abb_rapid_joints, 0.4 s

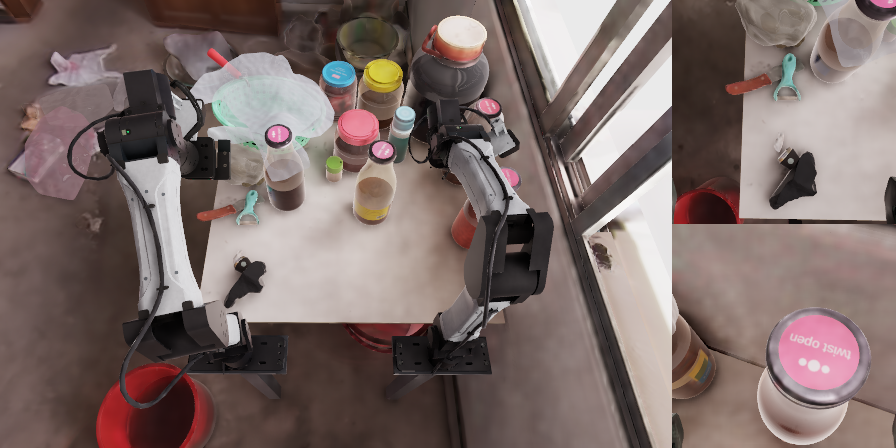R joints 5 94 77 -55 48 65, 359 -318 306, 27 -72 -64, -93 -36 1, 98. L joints 13 76 99 -84 6 11, 275 268 428, 49 1 -87, 2 -100 0, 98. Camera -175 32 1038, 48 -2 -88, 0 -100 2
T_ROB_R: MoveAbsJ [4.5,94.0,77.3,-54.6,47.9,64.6], vmax, fine, tool0;
T_ROB_R: g_MoveTo 98.0;
T_ROB_L: MoveAbsJ [13.0,76.4,99.0,-83.7,5.6,10.7], vmax, fine, tool0;
T_ROB_L: g_MoveTo 98.2;

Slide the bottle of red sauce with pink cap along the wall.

T_ROB_R: MoveAbsJ [5.3,90.5,75.1,-57.6,49.6,67.4], vmax, fine, tool0;
T_ROB_R: g_MoveTo 98.2;
